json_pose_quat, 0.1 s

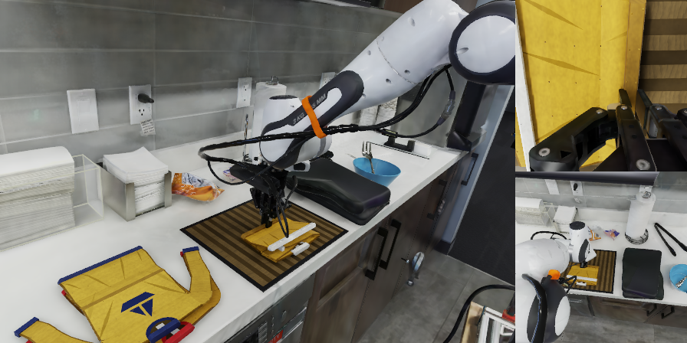R 613 -64 25, -2 1 -100, 99 -13 -2, 13. Camera 181 638 538, 52 -75 -41, -79 -60 11
{"arm": {"position": [0.613, -0.064, 0.025], "rotation": [0.008, -0.752, -0.659, 0.004], "gripper": 0.013}}

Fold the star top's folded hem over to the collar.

{"arm": {"position": [0.614, -0.064, 0.031], "rotation": [0.003, -0.752, -0.659, 0.004], "gripper": 0.000}}
